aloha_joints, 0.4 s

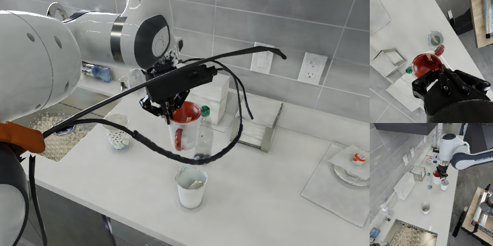R joints 7 -8 15 -115 -3 113 -45, 510 189 436, 9 -5 -99, -92 39 -10, 7. Camera 91 -242 950, 56 50 -66, 67 -74 0
[0.114, -0.132, 0.261, -2.010, -0.050, 1.967, -0.778, 0.08]

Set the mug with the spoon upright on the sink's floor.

[0.165, -0.209, 0.311, -2.014, -0.007, 1.897, -0.728, 0.00]
